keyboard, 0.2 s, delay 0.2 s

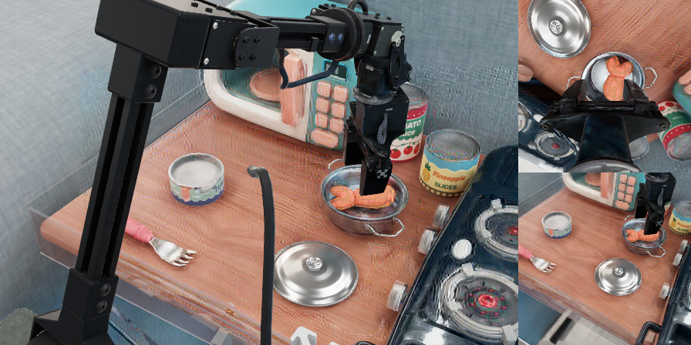R 112 476 598, 0 100 -1, -21 1 98, 48. Camera 552, 0 63 78, 100 0 0

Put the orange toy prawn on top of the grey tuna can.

> d3 f3 w7 e3
